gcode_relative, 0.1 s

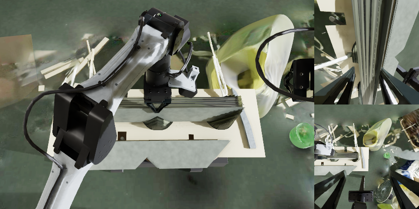R 282 -293 310, 48 -1 -88, 2 -100 2, 98. L 350 -5 80, -21 1 -98, -98 0 21, 54. Camera 53 2 712, 41 -1 -91, -1 -100 1

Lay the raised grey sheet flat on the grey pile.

T2 G91 G1 X-0.7 Y1.6 Z7.7 A0.1 B-2.6 C0.0 S54.0
